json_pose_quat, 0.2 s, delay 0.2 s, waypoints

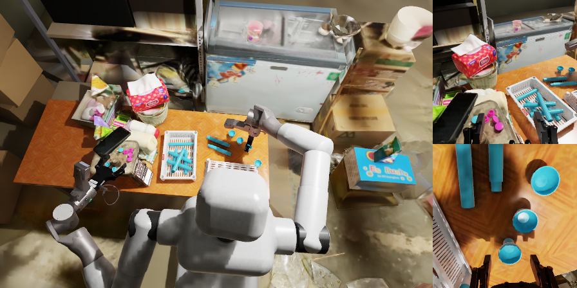R 504 -112 57, 0 0 -100, 94 -33 0, 58. L 257 443 304, 90 -35 -27, -37 -93 -3, 70. Camera -125 30 1257, 46 2 -89, 7 -100 1
{"right": {"position": [0.504, -0.112, 0.057], "rotation": [0.000, -0.815, -0.579, 0.001], "gripper": 0.058}, "left": {"position": [0.257, 0.443, 0.304], "rotation": [0.105, 0.780, -0.160, 0.596], "gripper": 0.070}}

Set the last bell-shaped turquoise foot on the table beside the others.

{"right": {"position": [0.490, -0.118, 0.076], "rotation": [0.002, -0.817, -0.576, 0.003]}}
